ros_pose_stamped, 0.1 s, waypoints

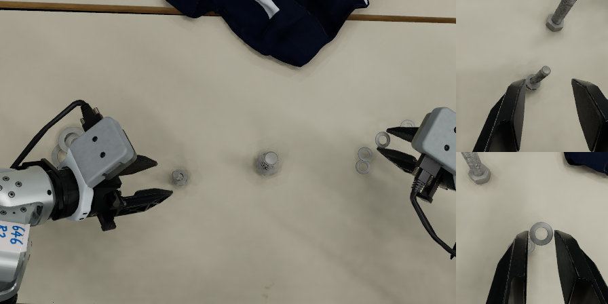R 327 -185 71, 41 66 -63, 86 -52 1, 18. L 292 96 77, 16 -75 -65, -84 -45 31, 35. Camera 241 10 683, 13 0 -99, -3 -100 0
right_pose: {position: {x: 0.3269, y: -0.1846, z: 0.0712}, orientation: {x: -0.785, y: -0.447, z: -0.377, w: 0.205}}
right_gripper: {position: 0.0182}
left_pose: {position: {x: 0.2915, y: 0.0956, z: 0.0766}, orientation: {x: 0.809, y: -0.412, z: 0.263, w: 0.327}}
left_gripper: {position: 0.0350}

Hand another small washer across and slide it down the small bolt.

right_pose: {position: {x: 0.3234, y: -0.1630, z: 0.1097}, orientation: {x: -0.725, y: -0.461, z: -0.458, w: 0.229}}
right_gripper: {position: 0.0000}
left_pose: {position: {x: 0.2964, y: 0.0940, z: 0.0980}, orientation: {x: 0.792, y: -0.360, z: 0.257, w: 0.421}}
left_gripper: {position: 0.0363}
